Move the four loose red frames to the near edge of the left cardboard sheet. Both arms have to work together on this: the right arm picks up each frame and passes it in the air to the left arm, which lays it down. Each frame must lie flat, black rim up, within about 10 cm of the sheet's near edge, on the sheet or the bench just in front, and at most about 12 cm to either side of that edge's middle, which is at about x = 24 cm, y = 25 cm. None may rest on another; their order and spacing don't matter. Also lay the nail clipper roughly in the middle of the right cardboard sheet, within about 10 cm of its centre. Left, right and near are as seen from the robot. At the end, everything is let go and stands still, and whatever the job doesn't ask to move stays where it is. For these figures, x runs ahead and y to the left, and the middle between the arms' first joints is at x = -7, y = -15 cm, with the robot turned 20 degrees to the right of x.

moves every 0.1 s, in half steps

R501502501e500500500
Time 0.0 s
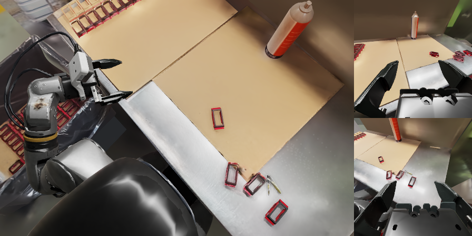C575 R560631216530557576592504461082e514630173 L468635314590527533536492407082e425638257

R504508504500504500500e499502501
R508518506499508501500e496504504
R510528510497510503500e494508506
R509536516496512504500e493508507
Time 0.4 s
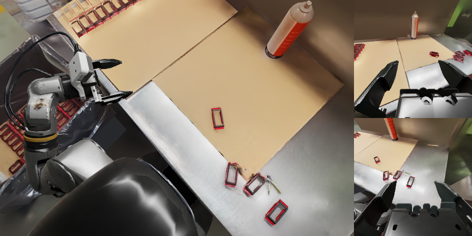C575 R562635217534558574589504455082e513631174 L468635314590527533536492407082e425638257

R509544519496514504500e490510507
R508550523496514504500e488512508
R506554524494516506500e487514510
R502556526493516504500e487514512
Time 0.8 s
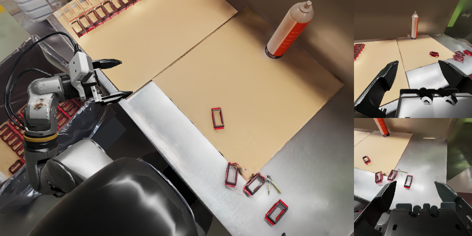C575 R564644220540562568584505446082e511633176 L468635314590527533536492407082e425638257

R497556525491516505500e487514512
R491554528493516504500e484514512
R488550528491514503500e484512512
R482546528491512503500e485512514
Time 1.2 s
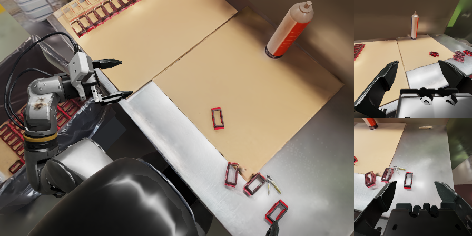C575 R564654224545566559577504436082e508635178 L468635314590527533536492407082e425638257

R481540526491512503500e487512512
R478534523491510503500e487510512
R478528521493508501500e488508511
R480520519494506500500e490506510
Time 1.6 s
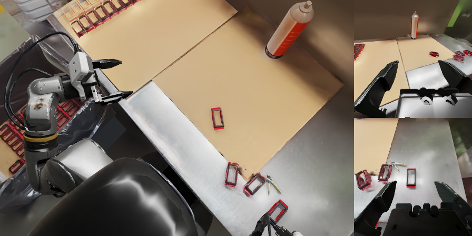C575 R561660227548570552572502431082e506637180 L468635314590527533536492407082e425638257

R483514517e493504507
R488506514e496504504
R493500510e500502503
R498494507
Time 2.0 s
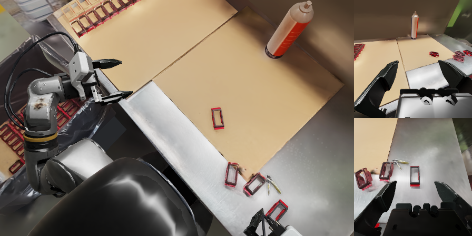C575 R559663228548571551571502430082e505638180 L468635314590527533536492407082e425638257

R500494506
R500494506
R498494504
R498496504
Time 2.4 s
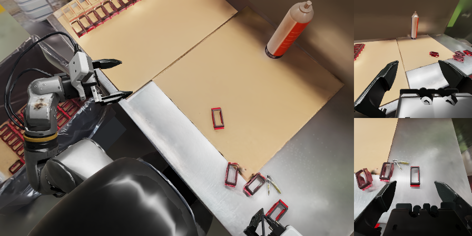C575 R559662229549571551571502430082e505638180 L468635314590527533536492407082e425638257

R498496504
hold
hold
hold
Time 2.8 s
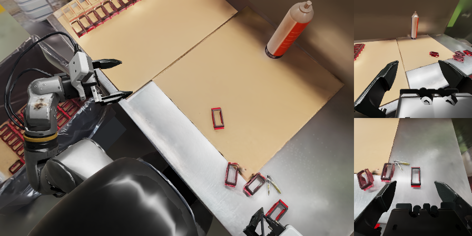C575 R559662229549571552572502430082e504638181 L468635314590527533536492407082e425638257

hold
R504510502499502501468
R508518506499502501468
R508526506499502501482
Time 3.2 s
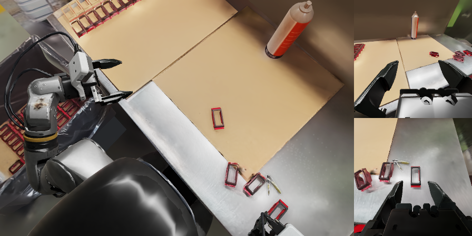C575 R559664229549571550571501430052e505638181 L468635314590527533536492407082e425638257

R508526509
R508526509
R507526507
R508526506
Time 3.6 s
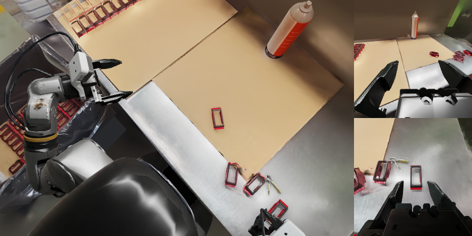C575 R560668231549572550571501429051e505638181 L468635314590527533536492407082e425638257

R508526506
R504518504
R503512503501500499487
R503508503501500499487
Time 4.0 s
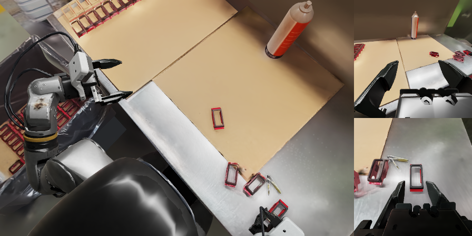C575 R561671231549571550571501429042e504638182 L468635314590527533536492407082e425638257

R503506503500500500470e506496494
R501504501500500500476e507496493
R499502501501498501488
R499500501501498501488
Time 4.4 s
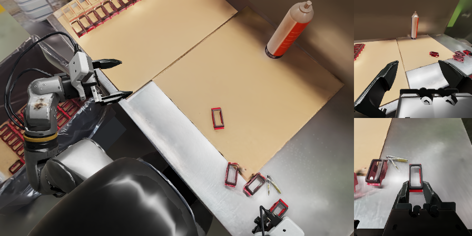C575 R561672232549571550571501429027e505638181 L468635314590527533536492407082e425638257

R500500500500500500488
R500488500
R500476500
R499468499
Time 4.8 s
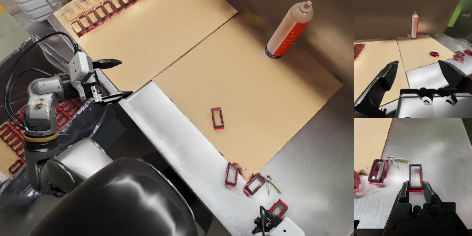C575 R561670231549572550570501429027e506638181 L468635314590527533536492407082e425638257

R503464500
R503464497
R503462497
R500476497
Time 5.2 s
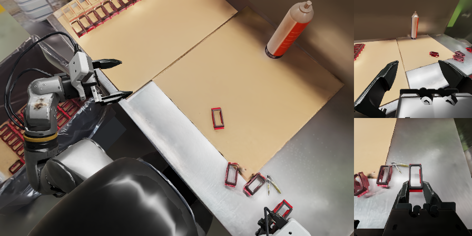C575 R561664232549571550571501429027e508639182 L468635314590527533536492407082e425638257

R500488497
R501496499
hold
R503496500
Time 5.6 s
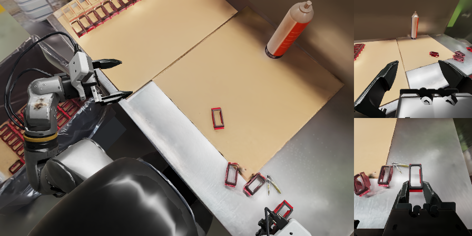C575 R561663231549572550570501429027e508639183 L468635314590527533536492407082e425638257

hold
hold
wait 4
R501498507501496499490e503500500
R501494530506490497490e510504507
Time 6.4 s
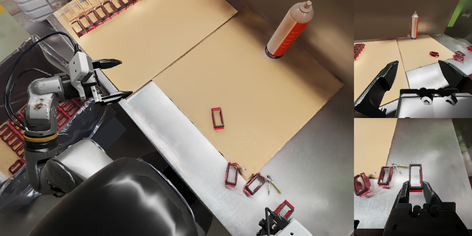C575 R561662232549571551571501430027e509639183 L468635314590527533536492407082e425638257

R501488562512478492490e518508516
R496482592516466488490e526512525
R486476616519454482490e532512531
R470466634519444476490e539512538
